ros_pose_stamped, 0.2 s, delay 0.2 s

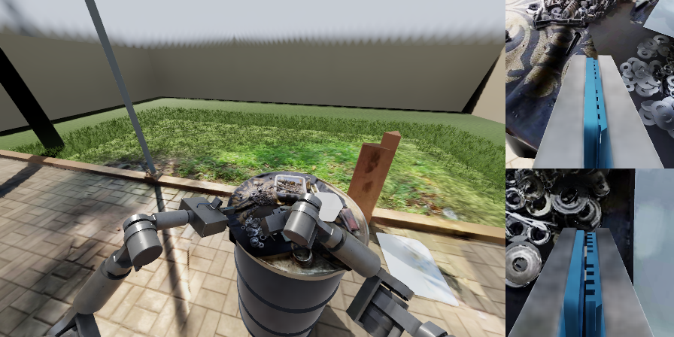R 459 -89 24, 44 14 -89, 31 -95 0, 2. L 485 79 99, 62 -61 -49, -70 -71 0, 0. Base. Camera 51 1 555, 85 -1 -53, 0 -100 1
right_pose: {position: {x: 0.4591, y: -0.0885, z: 0.0238}, orientation: {x: -0.959, y: -0.150, z: -0.236, w: 0.038}}
right_gripper: {position: 0.0016}
left_pose: {position: {x: 0.4848, y: 0.0786, z: 0.0989}, orientation: {x: 0.799, y: -0.327, z: 0.466, w: 0.193}}
left_gripper: {position: 0.0000}
base: {forward: 0.0000, left: 0.0000, turn_left: 0.000}

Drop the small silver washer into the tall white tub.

right_pose: {position: {x: 0.4597, y: -0.0888, z: 0.0180}, orientation: {x: -0.959, y: -0.151, z: -0.237, w: 0.038}}
right_gripper: {position: 0.0019}
left_pose: {position: {x: 0.4849, y: 0.0787, z: 0.0992}, orientation: {x: 0.799, y: -0.326, z: 0.466, w: 0.193}}
base: {forward: -0.0001, left: -0.0002, turn_left: 0.000}
